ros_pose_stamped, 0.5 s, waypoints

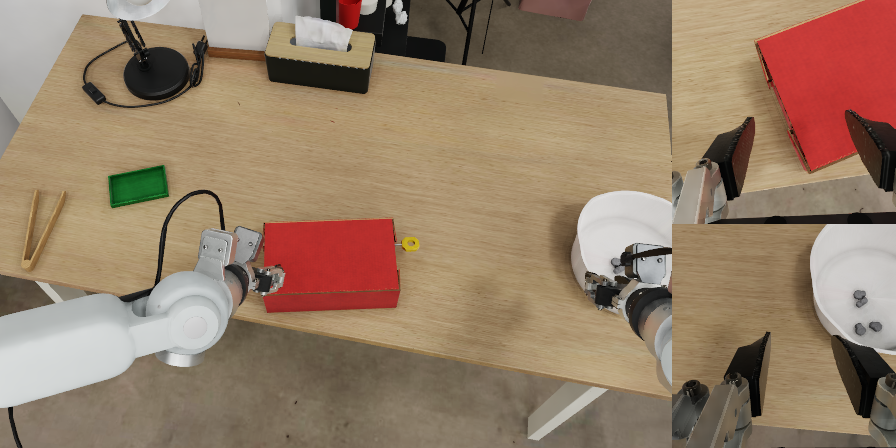R 583 -381 232, 61 2 -79, 3 -100 0, 43. L 569 143 143, 58 -8 -81, -13 -99 0, 59. Camera 170 -43 1049, 48 7 -88, 15 -99 0
right_pose: {position: {x: 0.5832, y: -0.3811, z: 0.2320}, orientation: {x: -0.946, y: -0.014, z: -0.325, w: 0.005}}
right_gripper: {position: 0.0426}
left_pose: {position: {x: 0.5688, y: 0.1432, z: 0.1434}, orientation: {x: 0.950, y: -0.060, z: 0.306, w: 0.021}}
left_gripper: {position: 0.0588}

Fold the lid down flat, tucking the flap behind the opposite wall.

right_pose: {position: {x: 0.5833, y: -0.3813, z: 0.2321}, orientation: {x: -0.945, y: -0.014, z: -0.325, w: 0.006}}
right_gripper: {position: 0.0438}
left_pose: {position: {x: 0.5612, y: 0.2092, z: 0.1473}, orientation: {x: 0.945, y: -0.096, z: 0.312, w: 0.034}}
left_gripper: {position: 0.0601}
